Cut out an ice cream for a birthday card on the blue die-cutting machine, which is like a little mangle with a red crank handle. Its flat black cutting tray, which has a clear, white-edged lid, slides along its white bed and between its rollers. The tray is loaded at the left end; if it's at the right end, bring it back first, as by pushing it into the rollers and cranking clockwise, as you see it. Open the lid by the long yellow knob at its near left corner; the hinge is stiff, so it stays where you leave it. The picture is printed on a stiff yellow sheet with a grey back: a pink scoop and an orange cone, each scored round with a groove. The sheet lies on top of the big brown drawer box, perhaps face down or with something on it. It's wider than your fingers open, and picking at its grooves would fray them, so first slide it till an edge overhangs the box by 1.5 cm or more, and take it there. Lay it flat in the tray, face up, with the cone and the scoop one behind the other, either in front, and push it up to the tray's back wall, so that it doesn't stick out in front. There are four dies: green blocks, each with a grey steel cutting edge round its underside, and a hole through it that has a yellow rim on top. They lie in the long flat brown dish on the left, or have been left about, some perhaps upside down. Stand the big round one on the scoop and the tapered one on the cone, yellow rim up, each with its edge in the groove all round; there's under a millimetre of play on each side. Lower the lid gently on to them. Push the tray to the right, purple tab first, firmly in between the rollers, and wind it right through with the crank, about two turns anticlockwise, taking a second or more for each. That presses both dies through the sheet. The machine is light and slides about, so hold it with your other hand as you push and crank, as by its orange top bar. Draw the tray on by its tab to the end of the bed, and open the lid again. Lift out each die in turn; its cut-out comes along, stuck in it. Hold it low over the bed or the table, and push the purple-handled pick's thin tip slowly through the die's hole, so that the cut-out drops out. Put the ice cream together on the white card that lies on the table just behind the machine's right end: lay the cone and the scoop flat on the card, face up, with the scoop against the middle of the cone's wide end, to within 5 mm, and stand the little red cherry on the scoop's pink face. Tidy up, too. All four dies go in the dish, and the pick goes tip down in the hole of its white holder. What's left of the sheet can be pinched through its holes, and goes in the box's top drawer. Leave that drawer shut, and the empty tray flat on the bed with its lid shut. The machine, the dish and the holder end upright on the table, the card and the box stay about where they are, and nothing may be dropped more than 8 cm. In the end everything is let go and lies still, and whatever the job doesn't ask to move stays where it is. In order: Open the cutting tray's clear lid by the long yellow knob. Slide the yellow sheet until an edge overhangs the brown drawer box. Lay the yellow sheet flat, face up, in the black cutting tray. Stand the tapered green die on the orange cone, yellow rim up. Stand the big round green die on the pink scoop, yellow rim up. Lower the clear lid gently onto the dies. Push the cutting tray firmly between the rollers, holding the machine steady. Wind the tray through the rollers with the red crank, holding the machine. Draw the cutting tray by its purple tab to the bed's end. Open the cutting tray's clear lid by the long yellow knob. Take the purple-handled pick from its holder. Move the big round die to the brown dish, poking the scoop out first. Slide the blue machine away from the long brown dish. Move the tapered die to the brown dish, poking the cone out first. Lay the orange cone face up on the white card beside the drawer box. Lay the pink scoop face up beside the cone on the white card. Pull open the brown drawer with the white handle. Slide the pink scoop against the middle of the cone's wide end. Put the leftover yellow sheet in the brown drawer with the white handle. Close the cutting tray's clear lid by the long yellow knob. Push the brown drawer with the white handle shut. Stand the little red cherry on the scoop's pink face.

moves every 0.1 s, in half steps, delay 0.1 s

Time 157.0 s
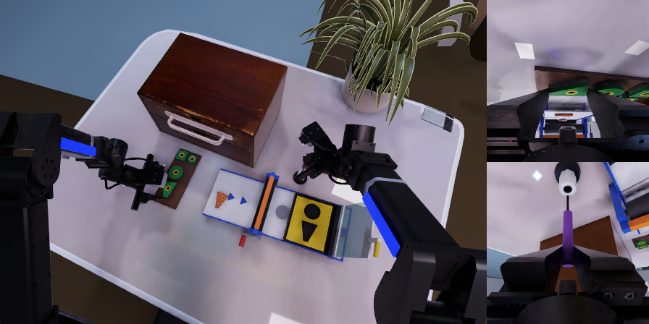C568 R538669325467579552415500447013 L435699312564576492514499599053

L502506494497498501512
L501506496497500501508
hold
hold
